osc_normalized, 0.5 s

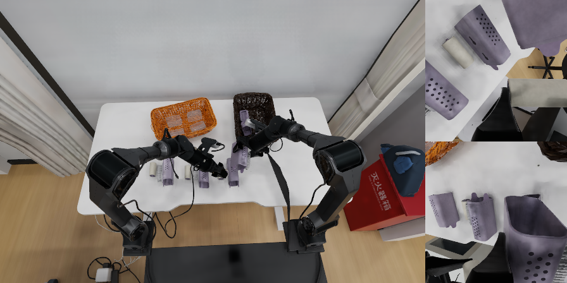R 293 -90 160, 2 48 -88, -11 -87 -48, 66. L 199 10 178, -9 -63 -77, -53 -62 58, 62. Camera -148 47 1014, 50 -2 -87, -1 -100 1

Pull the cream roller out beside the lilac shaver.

[-0.086, -0.381, -0.083, -0.339, 0.062, 0.134, 0.51, 0.035, -0.114, -0.036, 0.142, -0.170, -0.299, 0.58]
